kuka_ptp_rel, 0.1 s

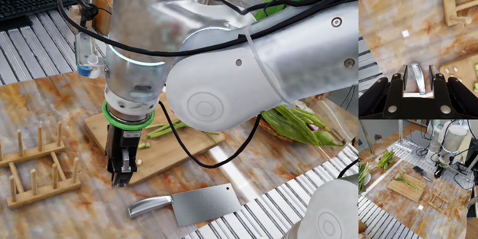R joints -13 -4 54 131 -2 43 -28, 341 196 138, -3 1 -100, 94 -34 -3, 32. Camera -18 467 793, 48 -53 -70, -54 -81 24

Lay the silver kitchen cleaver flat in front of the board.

PTP_REL {A1 0.30, A2 0.11, A3 0.13, A4 0.04, A5 0.05, A6 0.11, A7 0.14}
GRIP(32.3)
